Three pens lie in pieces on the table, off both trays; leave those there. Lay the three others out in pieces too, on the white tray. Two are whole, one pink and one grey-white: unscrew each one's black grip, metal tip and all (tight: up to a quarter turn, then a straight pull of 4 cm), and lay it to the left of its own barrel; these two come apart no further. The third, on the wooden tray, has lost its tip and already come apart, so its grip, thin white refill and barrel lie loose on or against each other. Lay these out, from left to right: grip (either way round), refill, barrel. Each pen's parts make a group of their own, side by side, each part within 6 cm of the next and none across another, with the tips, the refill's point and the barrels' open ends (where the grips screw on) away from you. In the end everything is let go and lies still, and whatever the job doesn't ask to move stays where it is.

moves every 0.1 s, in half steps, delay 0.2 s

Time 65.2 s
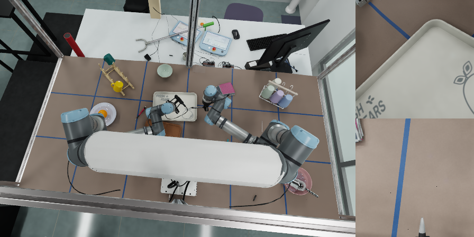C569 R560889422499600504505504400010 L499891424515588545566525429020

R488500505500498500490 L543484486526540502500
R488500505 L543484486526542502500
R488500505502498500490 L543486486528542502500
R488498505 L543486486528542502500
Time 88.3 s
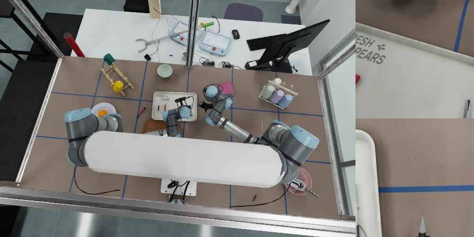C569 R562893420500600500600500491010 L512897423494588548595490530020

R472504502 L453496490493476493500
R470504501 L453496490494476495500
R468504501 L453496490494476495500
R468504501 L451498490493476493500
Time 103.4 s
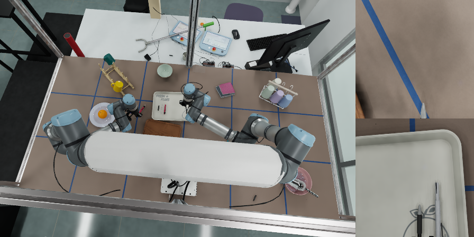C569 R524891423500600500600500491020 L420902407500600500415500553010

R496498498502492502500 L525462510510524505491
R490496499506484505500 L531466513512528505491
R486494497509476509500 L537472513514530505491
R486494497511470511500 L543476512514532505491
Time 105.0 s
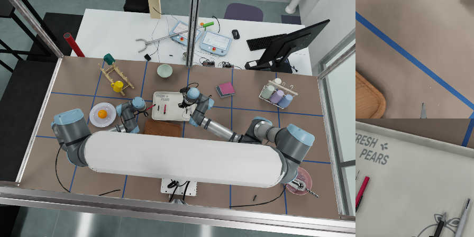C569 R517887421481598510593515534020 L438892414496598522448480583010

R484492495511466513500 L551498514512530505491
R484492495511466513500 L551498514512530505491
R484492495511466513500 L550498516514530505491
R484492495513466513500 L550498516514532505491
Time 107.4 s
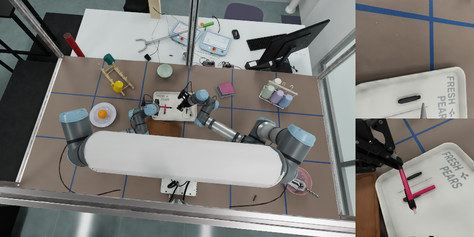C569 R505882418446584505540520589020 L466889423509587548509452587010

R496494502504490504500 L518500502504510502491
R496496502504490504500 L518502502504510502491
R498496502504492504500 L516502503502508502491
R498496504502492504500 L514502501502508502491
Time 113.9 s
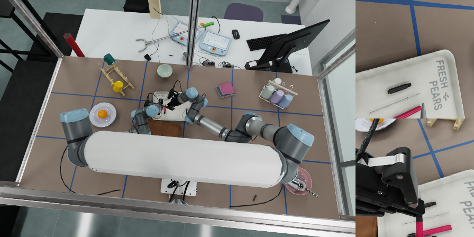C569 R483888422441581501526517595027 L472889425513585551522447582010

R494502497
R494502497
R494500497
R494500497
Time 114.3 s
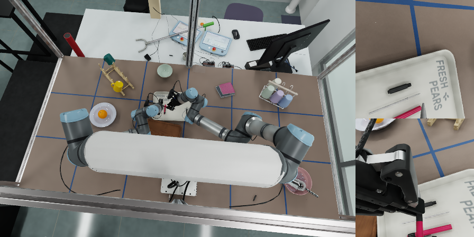C569 R483888422441581501526517595027 L472889425513585551522447582010

R496500496
hold
hold
hold
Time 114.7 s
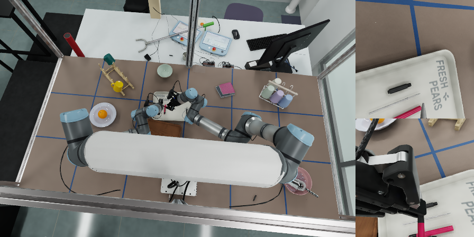C569 R482888422441581501525518595027 L472889425513585551522447582010

hold
hold
R500500502500500500473
R500500502500500500473
R500500502500500500473
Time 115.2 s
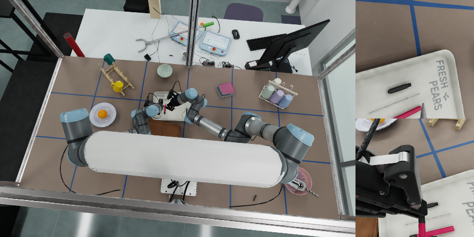C569 R482888422441581501525518595027 L472889425513585551522447582010

hold
R500498502500500500482
R500498500500500500490
R500498502500500500490
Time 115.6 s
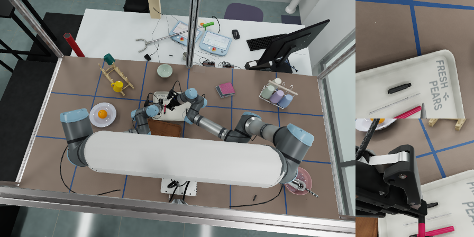C569 R482888422441581501525518595010 L472889425513585551522447582010

R502498500500500500490
R500498500
R500498500
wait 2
R500500500518500496490 L500500500484502503491
R500500500533500491490 L500500500469502509491
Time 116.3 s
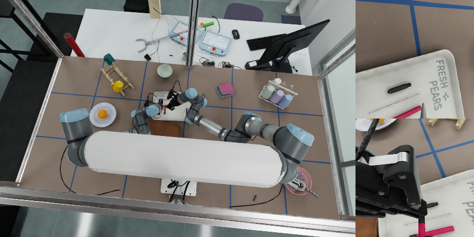C569 R482888422441581501526518595010 L472889425513585551522447582010

R500502500547500488490 L498502498453502512491
R502502498557500485490 L500502496443500515491
R502502498561500483490 L500502496437500517491
R502500498565500483490 L500500496435500517491
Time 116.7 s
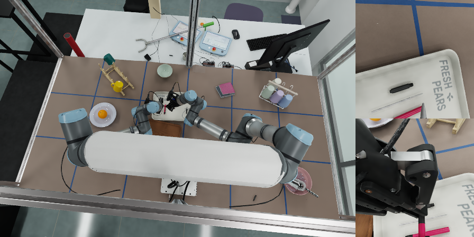C569 R482888422444582512526503597010 L472889425510591539524459588010

R502500498565500483490 L500500496433500518491
R502500498567500482490 L498498496433500518491
R502500498567500482490 L498498496433500518491
R502500498567500480490 L498498496433500518491
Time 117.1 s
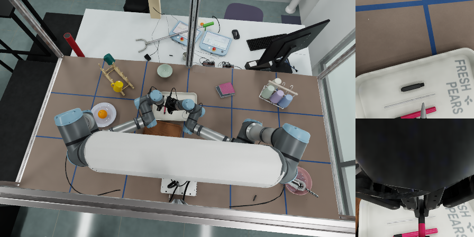C569 R482888422449579534525476594010 L472889425503599514526486596010

R502500498567502480490 L500498496433498518491
R502500498567502482490 L500498496433498518491
R506498498551502486490 L500498498449498512491
R508498497535500491490 L500496498465498509491
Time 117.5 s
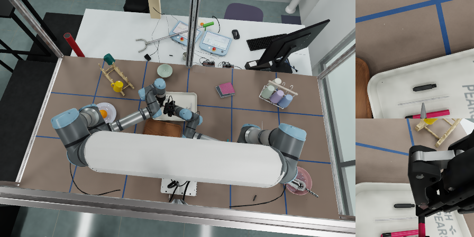C569 R482888422455571555522449583010 L472889425495599486526515595010

R514500495520500494490 L496496498480498504491
R520502494510500497490 L492498501490500503491
R522504494 L490500501
R524504494 L492500501
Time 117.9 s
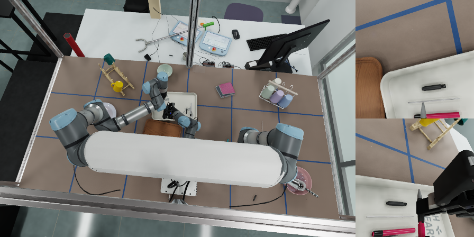C569 R483888422458564564520437575010 L471889425492596472525529593010

R522504494 L492500501
R522504494 L492500501
R520504494 L492500501
R518504495 L492500503
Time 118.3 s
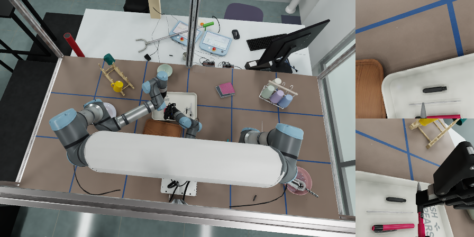C569 R485888421458563565520437575010 L471889425492596472525530592010

R518506495 L490500503
R516506495 L490500503
R514506495 L492500501
R514506495 L492500501
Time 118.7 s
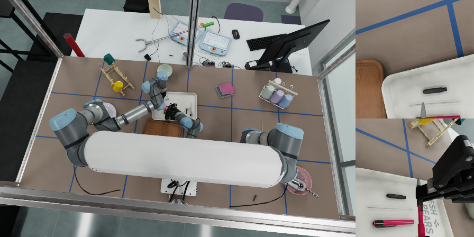C569 R487887421458563565520436575010 L470889425492595471525530592010

R512506495 L494500501
R512506497 L494500501
R512506497 L494500502
R512506497 L494500502
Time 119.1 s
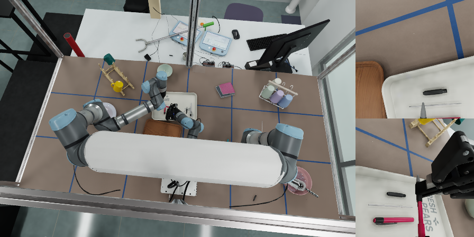C569 R488887420458563565520436574010 L469889425492595471525530592010

R512506497 L494500502
R512506497 L496500500
R512508497 L496500500
R512508497
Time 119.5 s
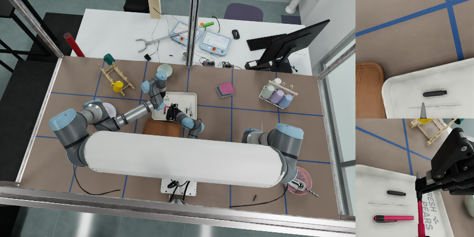C569 R489887420458563565520436574010 L469889425492595471525530592010

R512508497 L498500500
R512506497
R510506497
R508506497
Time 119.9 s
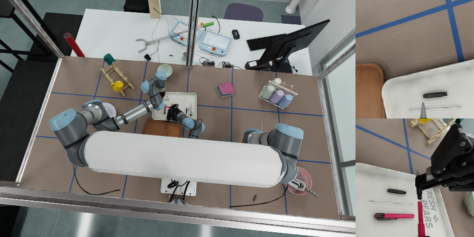C569 R490887420458563565520436574010 L468889425491595471525530592010

R506506499
R506506499
R504506500
R504506500
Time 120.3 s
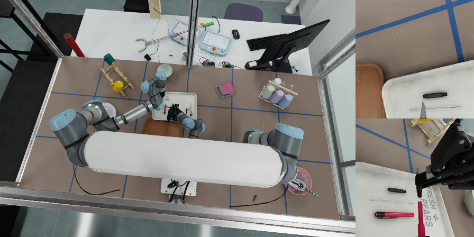C569 R491887419458563565520436575010 L468889425491595471525530592010

R502504500
hold
hold
hold
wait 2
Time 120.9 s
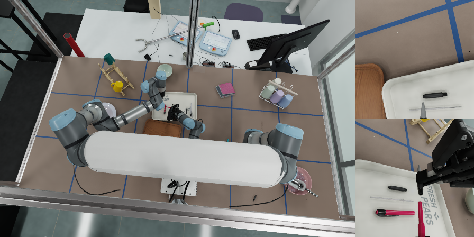C569 R491888419458563565520436575010 L468889425491595471525530592010

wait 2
R504502504495514506490 L500500500502512496491
R511506507491528515490 L500502500503526494491
R517510511486542519490 L500504500505538492491
R519512512484552523490 L498506498505548492491
R521514514482556526490 L498508498505552492491
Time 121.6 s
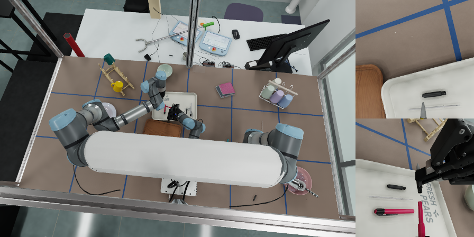C569 R493889420461564566527439574010 L468889426492596473531528591010

R521514514482558528490 L498508498507554489491
R521514514482560528490 L498508498507554489491
R521516514482560528490 L498508498507556489491
R521516514482560528490 L498508498507556489491
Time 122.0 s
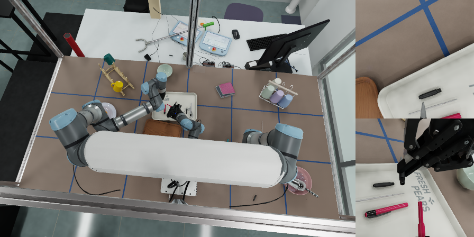C569 R496891422470565570550448570010 L468889426490597477550524583010

R523516514482560528490 L500506498507556489491
R523518514480560528490 L500506498507556489491
R521520512480560528490 L500506498507556489491
R521520512480560528490 L500508498507556489491
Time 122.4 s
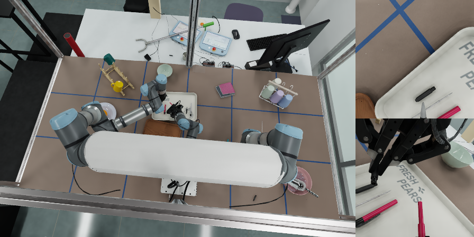C569 R499893424480568571571460558010 L468890426490598483569519570010

R521520514482560528490 L498508498507556489491
R521522514482560528490 L498508498507556489491
R519524512482560528490 L500508498507556489491
R517524513482560528490 L500506496507554489491
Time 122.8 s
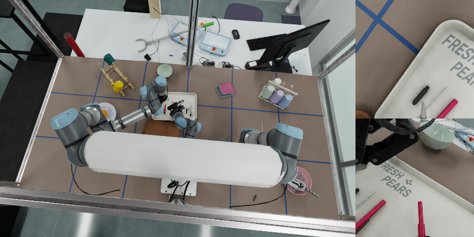C569 R501896425490572569588474540010 L468891426491599488584514552010

R515524511482558526490 L500506496507552491491
R511520509486546521490 L500506496505542494491
R509520507486542519490 L500506498505538494491
R506518505487540517490 L500506498505536494491
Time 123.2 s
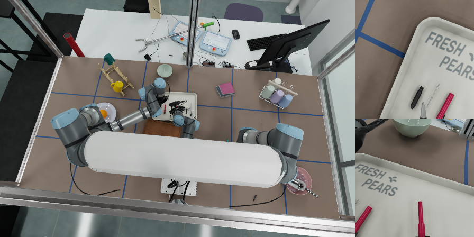C569 R503899426498576565597486519010 L468891426493600493594509533010

R506518503487538517490 L500506498505534494491
R504512504491530513490 L500504498504528496491
R502512502493524511490 L498504498504526496491
R502512502495520508490 L498504498502522496491
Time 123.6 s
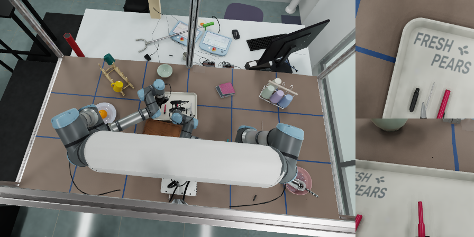C569 R504902427502579561600494504010 L468891426495600496598505519010

R500512502495518508490 L498504496502522496491
R500512502495516508490 L500504496502520496491
R500510502497514506490 L500504496502520496491
R500508502497512506490 L500504498502516498491
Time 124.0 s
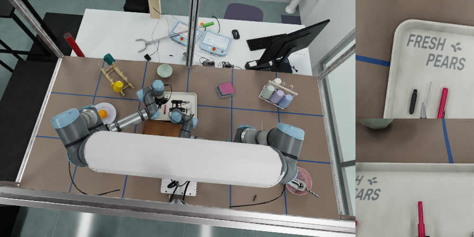C569 R505903427504581559600498496010 L468892426497600497599504510010

R500508502498508504490 L500504498502514498491
R500508502 L500504498502512498491
R500506502 L500504498502512498491
R498506502 L500504496502512498491
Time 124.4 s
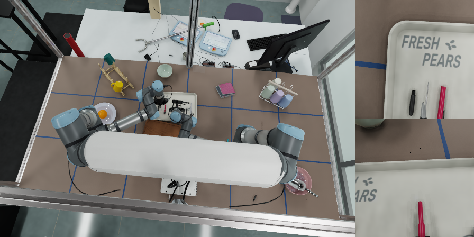C569 R505905427505582557600500492010 L468892426498600498600502504010

R498506502 L498504496502512498491
R498506502 L498502496502510498491
R496506502 L498502498502510498491
R496506500 L500502498500510498491
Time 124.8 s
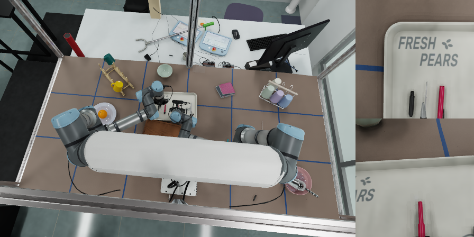C569 R505906427505582557600500491010 L468892426499600499600501499010

R496506500 L500504498500510498491
R496506500 L500504498500510498491
R496506500 L498504496500510498491
R496504500 L498504498500508500491
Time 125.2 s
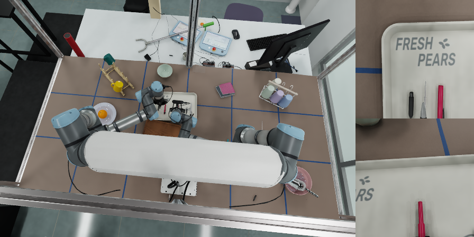C569 R505907427505582557600500491010 L469892426500600500600500495010

R496502498 L498504498500506500491
R496502498
R496500498
R496500498
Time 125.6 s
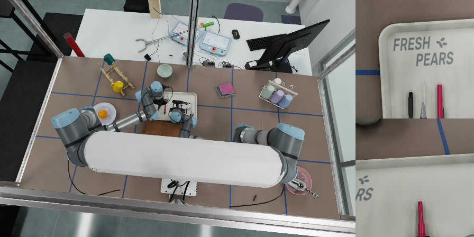C569 R505907427505582557600500491010 L469892426500600500600500492010

hold
hold
hold
hold
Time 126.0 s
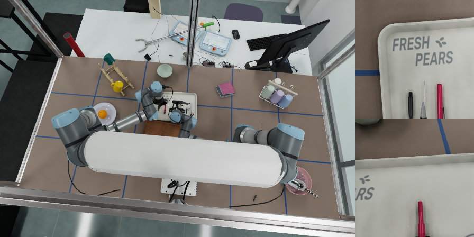C569 R505907427505582557600500491010 L468892426500600500600500491010

hold
R502500500500500500514
R502500500500500500510
R502500500500500500510
R502500500500500500510
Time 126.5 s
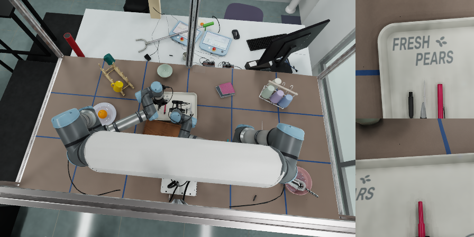C569 R504907427505582557600500491010 L468893426500600500600500491010

R502500500500500500509
hold
hold
hold
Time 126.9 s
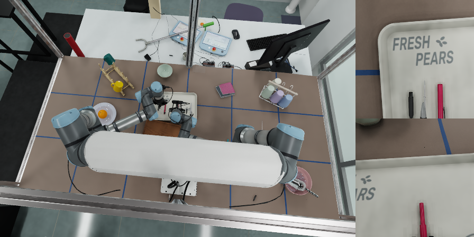C569 R504907427505582557600500491019 L468893426500600500600500492010

hold
hold
hold
hold
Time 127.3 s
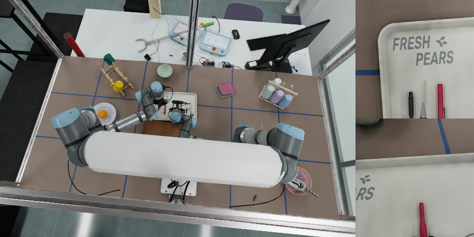C569 R505907427505582557600500491019 L468893426500600500600500492010

hold
R500488500 L510502499
R500478500 L522504498
R502466500 L534506497
R504460502 L542508494
R510458501 L546510494
R514458499 L548510494
R522462496 L550510494
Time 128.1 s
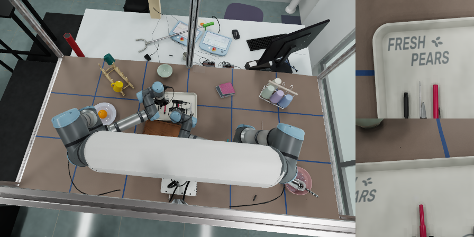C569 R505903427505582557600500491019 L472893426500600500600500492010

R528464494 L550510496
R532468493 L550510496
R536470493 L550510496
R537474491 L550510494
